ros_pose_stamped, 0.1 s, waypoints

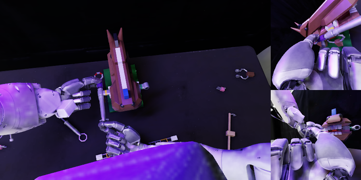R 382 80 145, 45 46 76, 2 -86 51, 0, tips -41 -88 188, -40 -96 192, -27 -77 97, -7 -80 92, 12 -87 82. L 516 84 152, 25 -97 0, 3 1 -100, 15, tips -44 80 187, -43 109 193, -27 81 96, -7 82 90, 12 88 79. Camera 173 13 798, 42 -6 -91, -13 -99 0
right_pose: {position: {x: 0.3819, y: 0.0797, z: 0.1450}, orientation: {x: 0.229, y: 0.259, z: 0.937, w: 0.050}}
right_gripper: {position: 0.0000}
right_thumb: {thumb_x: -0.0406, thumb_y: -0.0884, thumb_z: 0.1875}
right_index: {index_x: -0.0397, index_y: -0.0956, index_z: 0.1917}
right_middle: {middle_x: -0.0274, middle_y: -0.0771, middle_z: 0.0971}
right_ring: {ring_x: -0.0073, ring_y: -0.0797, ring_z: 0.0922}
right_little: {little_x: 0.0119, little_y: -0.0868, little_z: 0.0818}
left_pose: {position: {x: 0.5162, y: 0.0842, z: 0.1522}, orientation: {x: -0.076, y: 0.704, z: -0.699, w: 0.101}}
left_gripper: {position: 0.0146}
left_thumb: {thumb_x: -0.0442, thumb_y: 0.0795, thumb_z: 0.1867}
left_index: {index_x: -0.0432, index_y: 0.1090, index_z: 0.1926}
left_middle: {middle_x: -0.0267, middle_y: 0.0808, middle_z: 0.0962}
left_ring: {ring_x: -0.0071, ring_y: 0.0820, ring_z: 0.0895}
left_little: {little_x: 0.0121, little_y: 0.0882, little_z: 0.0790}

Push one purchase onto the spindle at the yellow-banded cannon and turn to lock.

right_pose: {position: {x: 0.3810, y: 0.0790, z: 0.1449}, orientation: {x: 0.228, y: 0.258, z: 0.938, w: 0.050}}
right_thumb: {thumb_x: -0.0408, thumb_y: -0.0880, thumb_z: 0.1878}
right_index: {index_x: -0.0397, index_y: -0.0954, index_z: 0.1916}
left_pose: {position: {x: 0.5156, y: 0.0846, z: 0.1520}, orientation: {x: -0.080, y: 0.704, z: -0.699, w: 0.098}}
left_gripper: {position: 0.0000}
left_thumb: {thumb_x: -0.0443, thumb_y: 0.0792, thumb_z: 0.1868}
left_index: {index_x: -0.0432, index_y: 0.1091, index_z: 0.1926}
left_middle: {middle_x: -0.0266, middle_y: 0.0808, middle_z: 0.0963}
